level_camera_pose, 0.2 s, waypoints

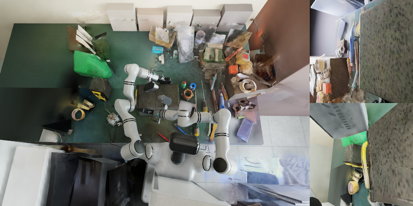R -107 1162 293, -78 56 26, 58 81 0, 0. L 97 1157 483, 75 66 1, -66 75 -1, 0. Camera 1403, -1 96 28, 100 1 0
R473790323422556526558581500000 L524789371575566501434575499000

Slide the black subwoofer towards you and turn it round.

R475790324422556528559581500000 L524790368574567496433574499000
